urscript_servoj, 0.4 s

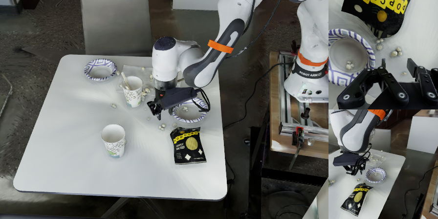R joints 34 31 -4 -111 4 142 77, 541 314 71, 1 0 -100, 76 65 1, 48. Camera 351 1224 1105, 14 -66 -73, -98 -20 0
servoj([0.5947, 0.5414, -0.0693, -1.9325, 0.0624, 2.4795, 1.3429])
rq_move(115)

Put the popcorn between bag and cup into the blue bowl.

servoj([0.5880, 0.5810, -0.0586, -1.8871, 0.0683, 2.4649, 1.3417])
